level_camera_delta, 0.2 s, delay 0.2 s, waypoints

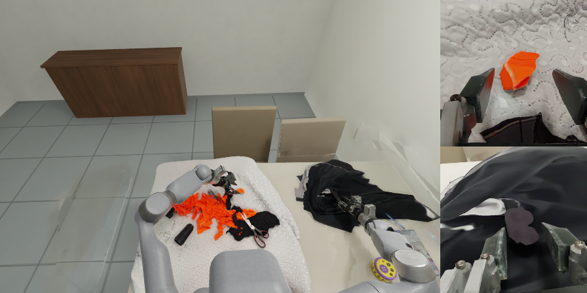R 679 1146 670, -14 47 87, 99 0 16, 40. L 81 1109 714, 65 74 17, 25 0 -97, 59. Camera 1202, -1 72 69, 100 2 0

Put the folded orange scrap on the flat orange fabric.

R500497502501500501501 L501499500500500500501
